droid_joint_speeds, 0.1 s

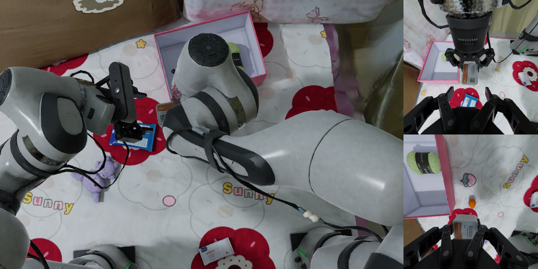R joints 0 1 40 -135 13 140 113, 386 55 183, -2 17 -99, -99 -12 0, 58. L joints -13 -28 5 -157 -43 131 102, 375 138 239, 7 -58 -81, -99 -12 1, 84. Camera 113 26 1111, 22 -2 -97, -7 -100 0

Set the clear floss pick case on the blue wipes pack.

[0.01, 0.00, 0.00, 0.00, 0.00, 0.00, 0.00, 0.57, -0.04, 0.07, -0.03, -0.01, -0.06, 0.08, 0.05, 0.06]
